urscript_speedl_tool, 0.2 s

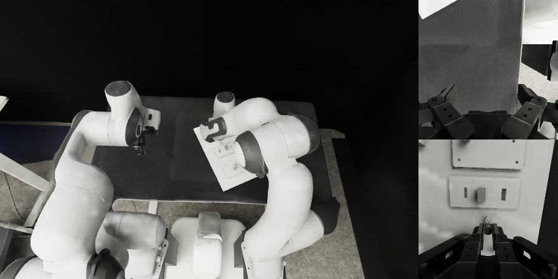R 65 1115 629, -1 100 0, -90 -1 -43, 12. L -245 859 458, 0 100 1, -3 1 -100, 85. Camera 1177, 1 88 48, 100 -1 0

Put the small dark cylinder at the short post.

speedl(in_tool([0.000, -0.005, 0.016, -0.01, 0.00, 0.02]), a=5) # right
rq_move(255) # right
speedl(in_tool([0.000, 0.000, 0.000, 0.00, 0.00, 0.00]), a=5) # left
rq_move(0) # left
